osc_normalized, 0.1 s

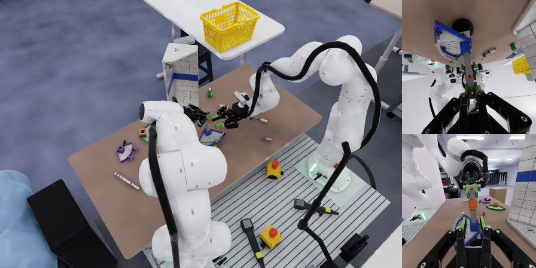R 419 -30 118, 16 99 0, 99 -16 2, 40. L 427 13 189, -13 -85 -50, 99 -16 2, 19. Camera -274 578 1171, 50 -38 -78, -60 -80 0

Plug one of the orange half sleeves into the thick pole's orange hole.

[0.005, 0.025, 0.001, 0.000, 0.000, 0.000, 0.07, 0.000, 0.000, 0.000, 0.000, 0.000, 0.000, 1.00]
